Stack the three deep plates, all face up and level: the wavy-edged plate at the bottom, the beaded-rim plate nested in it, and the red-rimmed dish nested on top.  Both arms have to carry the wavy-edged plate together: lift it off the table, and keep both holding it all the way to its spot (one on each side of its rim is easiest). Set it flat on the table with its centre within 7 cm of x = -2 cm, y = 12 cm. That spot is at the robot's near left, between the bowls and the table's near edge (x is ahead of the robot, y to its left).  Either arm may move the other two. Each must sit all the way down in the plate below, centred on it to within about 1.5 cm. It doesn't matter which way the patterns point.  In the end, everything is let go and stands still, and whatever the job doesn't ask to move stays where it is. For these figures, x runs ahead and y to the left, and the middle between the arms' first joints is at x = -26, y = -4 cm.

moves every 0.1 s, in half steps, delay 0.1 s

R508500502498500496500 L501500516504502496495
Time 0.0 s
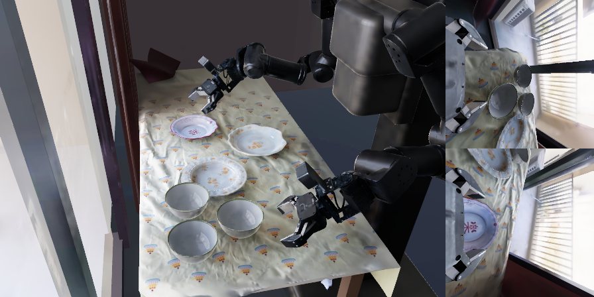C534 R468679586428559464454498589107e590642603 L529680429420560503504500600107e646636466

R514498503494498492500 L502498530508502494495
R528496510491496483485e498490540 L500494564517504489485
R539496516487496477485e495486552 L503494590523506483487e498496472
R547496527489494473477 L500492606527508483479e492500469
R549500523488494471485 L506496603525510479485
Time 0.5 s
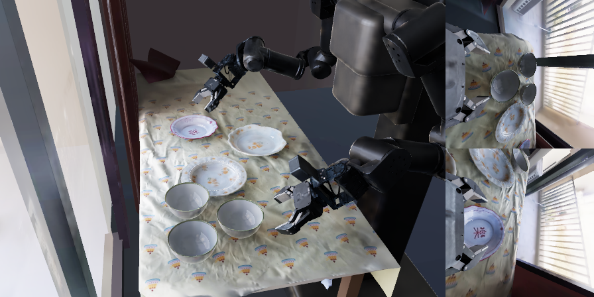C534 R476679587441567455452515586089e589640610 L531680445429568516506483598089e644636465

R547500523487494473480 L502498606527510481479
R547502521485494473486 L496494606527508483485
R547504521486496471480 L500500608527508481479
R549508523486496471486 L498500608527508481485e453520515
R547508521485494473480 L498504608529508482479e453518519
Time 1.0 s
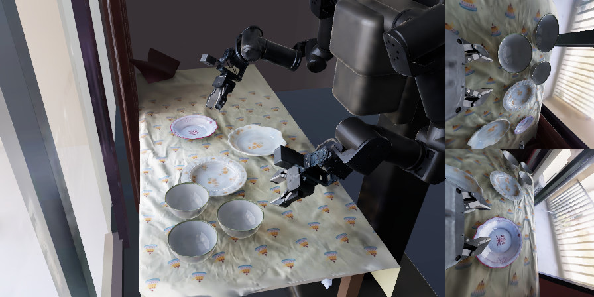C534 R490680591462572442454540580060e586636619 L533682473444573539507458590058e635640466

R547510523486494471486 L500508600527508481485
R551516523486494469480 L502512606527508479479
R549516523488494469486 L504516602527506479486
R551520521488494469484 L508522603529506476487
R551520519486494471490 L506524605529508476493e462508508
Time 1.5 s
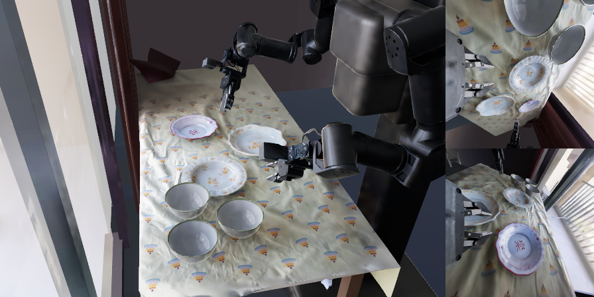C534 R502683595485570431463561570034e583631627 L535685499460570560502436576032e626643468

R553522519486494471494 L504524602527508479500
R555526521486494469500 L504522604527508479500
R555530521486494467500 L504520600527508481500
R553530521486494469500 L505520592525508481500e467504512
R545526519487494473500e474472529 L504520578519506485500
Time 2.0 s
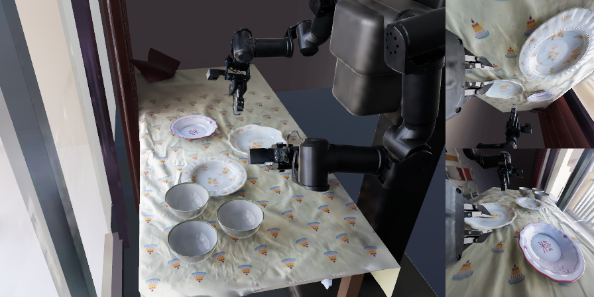C534 R516689599506560420479579558029e580625634 L536690524476559577494420559029e618644473

R543526516489494473500e471474522 L504520566515506487500
R531522518495496480500 L501512546513502491500
R520514509495498488500 L500506532508502494500e487500477
R508506504 L499504514e494500472
L504508500
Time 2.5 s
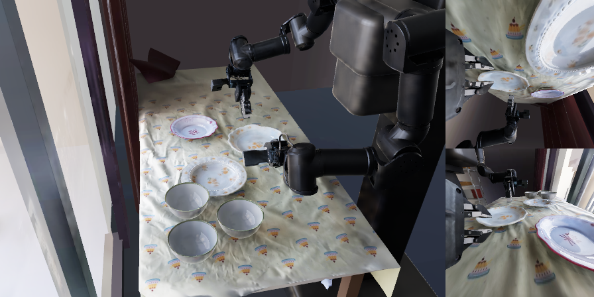C534 R523693602517553417489585552029e575622637 L537693534483553583489415552029e613645473

hold
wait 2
R500506492 L498508506
R501514486 L497516510
R505526474 L499526518
R508534468 L497534524e488498469
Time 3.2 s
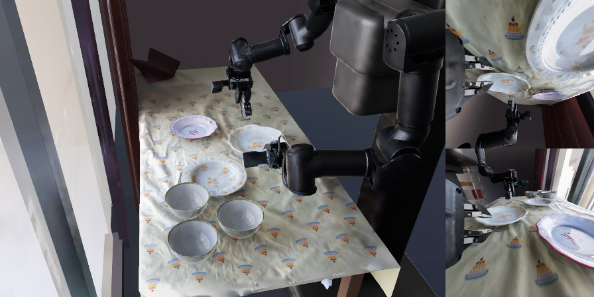C534 R523696600517553417489585552029e575623636 L536696536482553583489415552029e612645470

R508528464500500500494 L496528528500500500495e484498467
R506520466500500500494 L501526526498502500495
R506514468500500500491 L498514530500502500491
R506512468498500500494 L496510530500502500493
R506508472498500500494 L495506526502500500493e483498485
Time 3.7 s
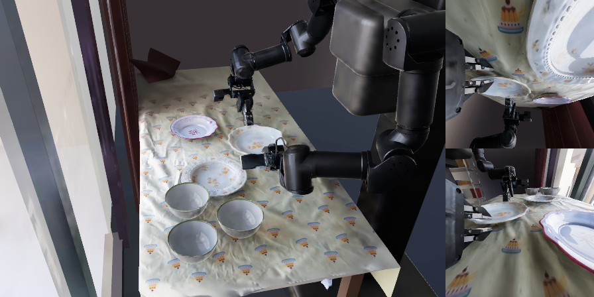C534 R525701592517553417489585552020e576627632 L535702543483554583490416553020e609644467

R503506480 L495504520e483498475
R501504488500500500492 L504510504498502500493
R500502496500500500493 L502502504498502500494
Re498494506
hold
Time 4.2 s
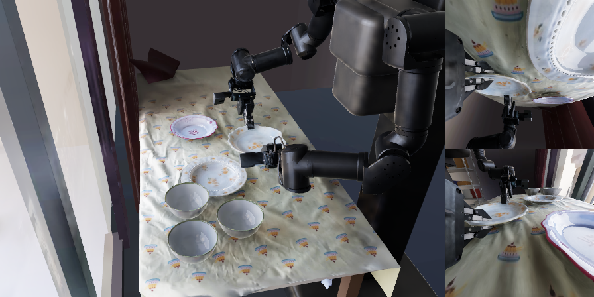C534 R525702589517553417490585552011e577628630 L535702545482554583489416552012e607644465

hold
hold
hold
R500500500500500500489 L500500502502500500488
R500500500500500500489 L500500502502500500488
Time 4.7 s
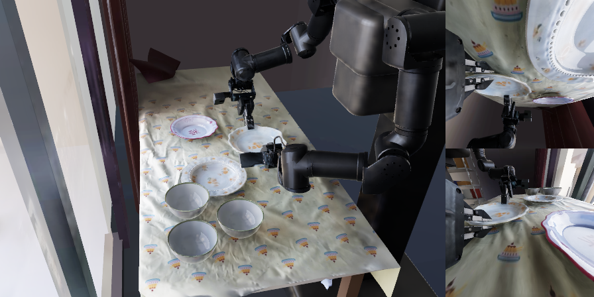C534 R525702590517553417490585552007e576627631 L535703545483553583489415552008e607644465

R500498498500500500493 L500498502500500500493
R500498496500500500493 L500498502500500500493
R500498496500500500493 L500498502500500500493
R500494498 L500492502
R500488498 L500486502
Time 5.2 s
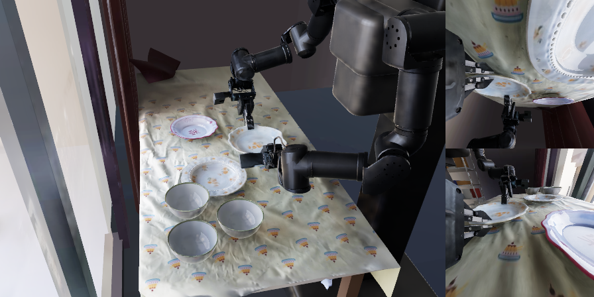C534 R525702590517553417490585552007e577627631 L535702545483554583489416553008e607644464

R500474496 L500470500
R502462492 L502460498e506496472
R505450488 L502448492e508494462
R507444482 L507444484
R505456484 L503454488
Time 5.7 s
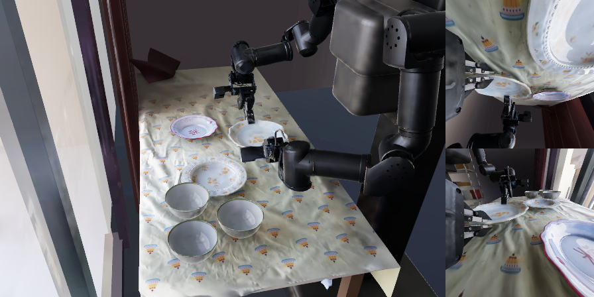C534 R526692588517553417490585552007e579626633 L535692543483554583489416552008e609643460

R505470486e507492510 L505468490
R504486492e503492510 L504482496e501496480
R504494498 L502490502e499496484
L502496504
L500496504
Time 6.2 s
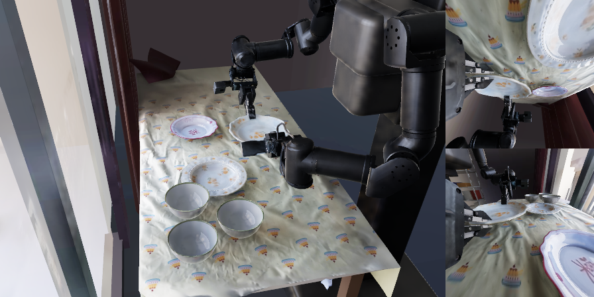C534 R526688586517553417490585552007e580626634 L536689541483554582489416553008e610643457

L500496502
L500496502
L500496502
L500496502
L500496502
R505500486 L503496490
R507500474 L505498476
R515500441 L515498445
R523500417 L523498419
R528498397 L525498401
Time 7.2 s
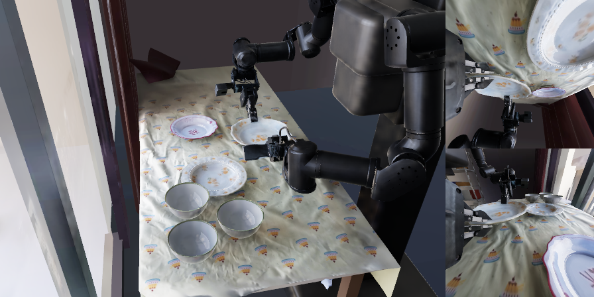C534 R529688576517554418489584553007e582629630 L538689531483554582489416553008e613640450

R530498391 L528496395
R530498388 L530498389
R532498386 L530498388
R532498384 L530498388
R530500384 L530500388
